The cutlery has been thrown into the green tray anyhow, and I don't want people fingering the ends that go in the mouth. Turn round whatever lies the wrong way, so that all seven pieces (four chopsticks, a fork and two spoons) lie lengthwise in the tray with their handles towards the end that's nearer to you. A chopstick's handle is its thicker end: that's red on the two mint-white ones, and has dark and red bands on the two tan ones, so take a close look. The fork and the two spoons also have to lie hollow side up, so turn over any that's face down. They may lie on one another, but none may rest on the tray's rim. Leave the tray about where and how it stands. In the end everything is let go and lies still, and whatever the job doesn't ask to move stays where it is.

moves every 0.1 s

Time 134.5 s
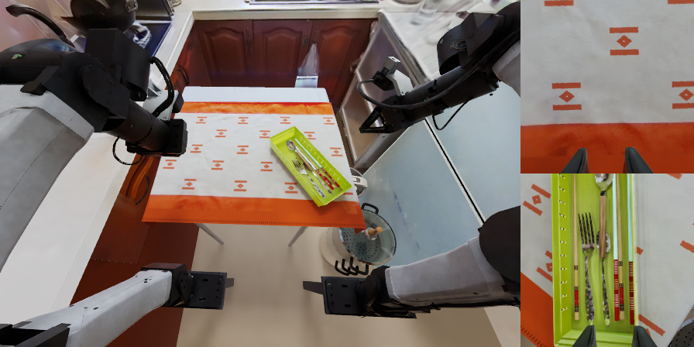C561 R564581327457585529584525549017 L452582315501592539600501495018

R499478487510495509500
R494488491505496507500
R493492493503497505500
R496493493502499504500
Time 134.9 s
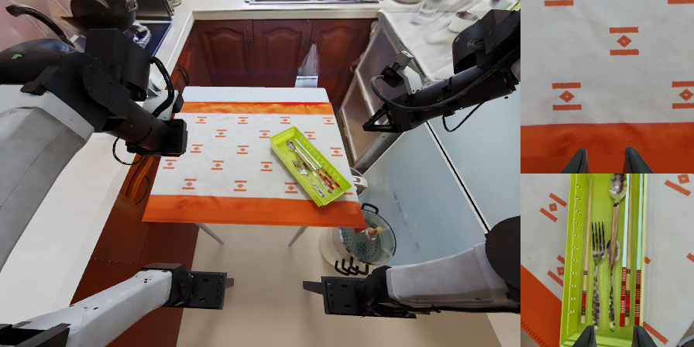C561 R563578325452582531580526554017 L452582315501592539600501495018

R497493494502500503500
R498494494502500503500
R498494494502500502500
R498494494502500502500
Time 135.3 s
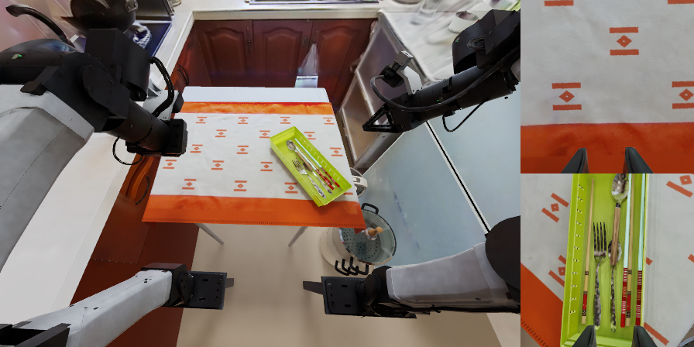C561 R563578325452582531580527554017 L452582315501592539600501495018

R498494494502501503500
R498494494502501503500
R498494494502501503500
R499493495502501502500
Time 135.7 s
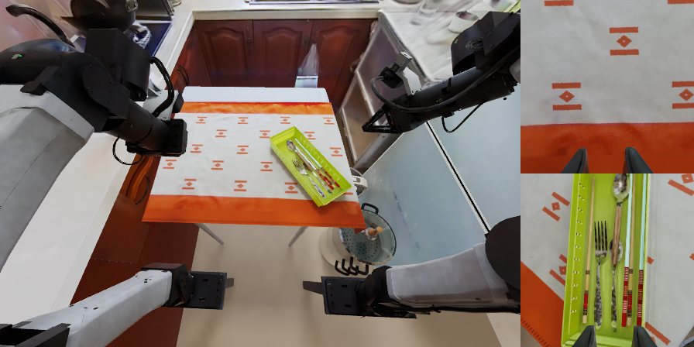C561 R562578325451582531579527554017 L452582315501592539600501495018

R499492495502501502500
R499492496502501502500
R499493496
R499493496
R499493496
R499493496
R499493496
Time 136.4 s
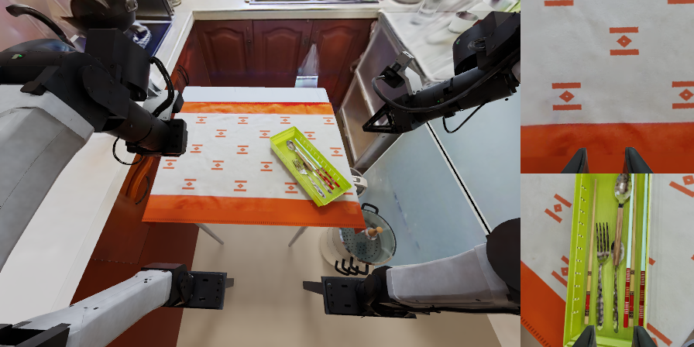C561 R562578325450581531579528554017 L452582315501592539600501495018

R499494496
R499496497
R500497497
R500497497
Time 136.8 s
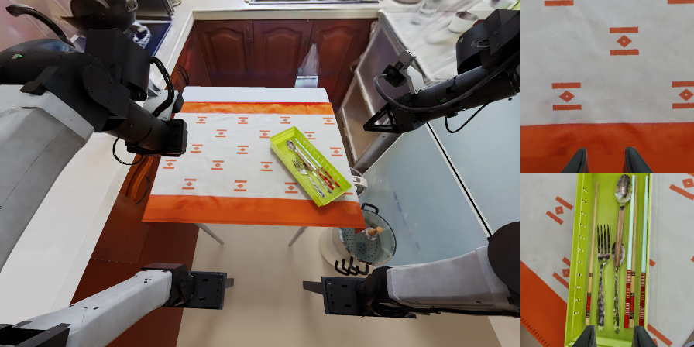C561 R562577325450580532579527554017 L452582315501592539600501495018

R500498498
R499498498
R499498498
R499498498
R499498498
R499498498
R499499498
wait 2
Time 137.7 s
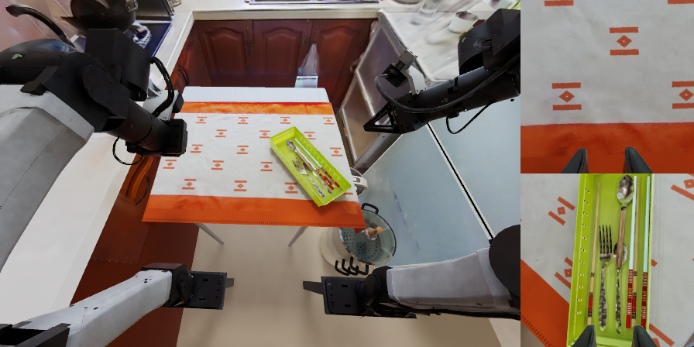C561 R562576324450580533579528554017 L452582315501592539600501495018

hold
hold
hold
hold
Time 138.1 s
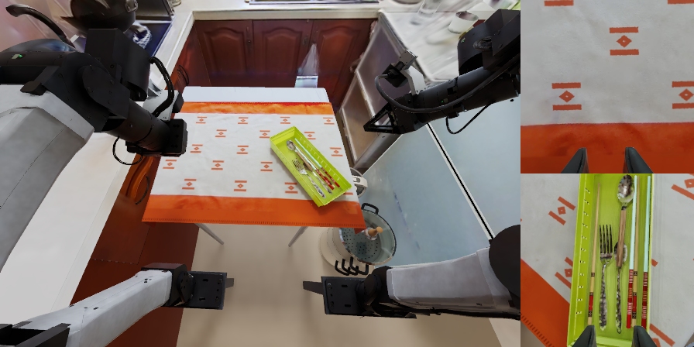C561 R562577324450580532579528554017 L452582315501592539600501495018

done
